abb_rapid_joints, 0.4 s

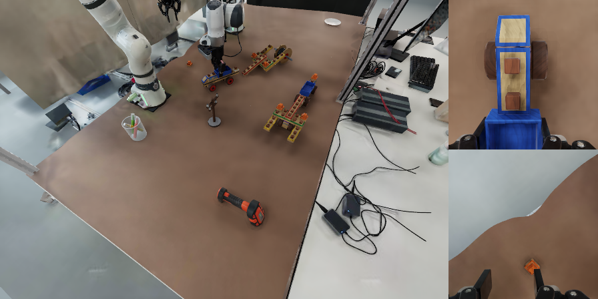R joints 70 -18 33 -136 12 121 -50, -128 -90 268, 0 0 -100, 55 84 0, 48. L joints -66 60 -10 -55 11 114 45, 270 -211 88, 2 0 -100, -87 49 -2, 53. Camera 821 -1087 765, -29 48 -83, 87 49 -2
T_ROB_R: MoveAbsJ [70.5,-17.8,33.0,-136.4,11.5,120.8,-49.7], vmax, fine, tool0;
T_ROB_R: g_MoveTo 48.4;
T_ROB_L: MoveAbsJ [-66.1,59.6,-9.7,-55.0,11.0,114.2,44.8], vmax, fine, tool0;
T_ROB_L: g_MoveTo 52.7;

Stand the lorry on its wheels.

T_ROB_R: g_MoveTo 48.2;
T_ROB_L: MoveAbsJ [-66.1,61.3,-10.1,-51.1,10.3,111.1,45.8], vmax, fine, tool0;
T_ROB_L: g_MoveTo 12.0;
